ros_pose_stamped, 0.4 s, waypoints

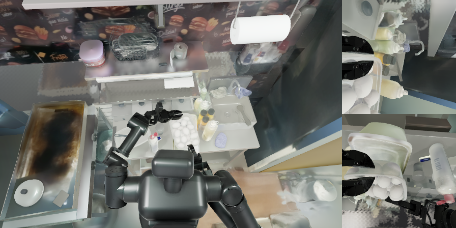R 286 -125 210, 81 19 -55, 54 12 83, 20. L 530 -73 207, 25 -93 -26, -95 -28 12, 15. Camera -89 23 1362, 47 -2 -88, -1 -100 2
right_pose: {position: {x: 0.2862, y: -0.1253, z: 0.2103}, orientation: {x: 0.550, y: 0.689, z: 0.370, w: 0.293}}
right_gripper: {position: 0.0201}
left_pose: {position: {x: 0.5304, y: -0.0732, z: 0.2073}, orientation: {x: 0.658, y: -0.446, z: 0.457, w: 0.399}}
left_gripper: {position: 0.0145}

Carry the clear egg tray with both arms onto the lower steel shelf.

right_pose: {position: {x: 0.3232, y: -0.1255, z: 0.2830}, orientation: {x: 0.364, y: 0.779, z: 0.451, w: 0.241}}
right_gripper: {position: 0.0000}
left_pose: {position: {x: 0.5138, y: 0.0210, z: 0.2932}, orientation: {x: 0.714, y: -0.306, z: 0.565, w: 0.278}}
left_gripper: {position: 0.0000}
